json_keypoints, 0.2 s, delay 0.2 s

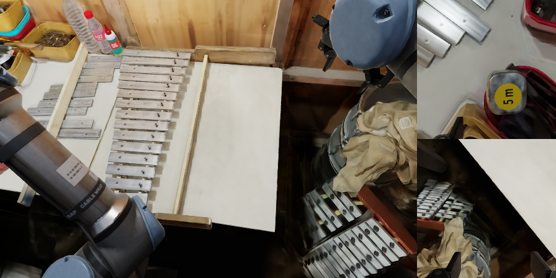R 463 -177 334, 0 0 -100, 64 77 0, 77. L 546 891 134, 0 -1 -100, -71 71 -1, 78. Camera 81 7 771, 43 13 -89, 16 -98 -7
{"right": {"points": [462.8, -176.9, 454.5, 432.3, -214.9, 334.5, 494.4, -139.8, 334.5]}, "left": {"points": [546.4, 892.0, 253.6, 511.9, 925.7, 133.3, 581.0, 856.7, 133.8]}}

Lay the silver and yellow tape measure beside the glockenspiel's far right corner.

{"right": {"points": [462.7, -176.9, 454.5, 432.1, -215.1, 334.5, 494.6, -139.6, 334.5]}, "left": {"points": [546.6, 895.3, 250.9, 512.2, 929.3, 130.6, 581.9, 859.8, 131.3]}}
